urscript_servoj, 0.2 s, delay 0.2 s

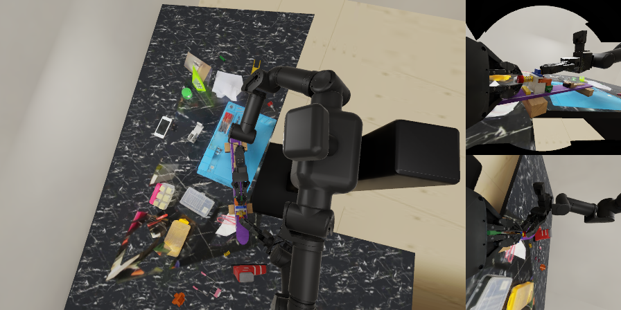R joints 131 -154 -81 -96 -37 -8 21, 205 221 127, -26 93 -26, 96 27 0, 8. L joints 27 84 -64 -115 -27 19 70, 177 302 92, 89 -40 -20, -25 -9 -96, 24. Camera 245 211 1259, 4 -19 -98, -98 -21 0
servoj([2.2827, -2.6839, -1.4065, -1.6707, -0.6528, -0.1444, 0.3748]) # right
rq_move(237) # right
servoj([0.4711, 1.4671, -1.1108, -2.0016, -0.4761, 0.3372, 1.2280]) # left
rq_move(199) # left

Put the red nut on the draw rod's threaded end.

rq_move(255) # right
servoj([0.4695, 1.4518, -1.1103, -1.9977, -0.4889, 0.3471, 1.2317]) # left
rq_move(218) # left
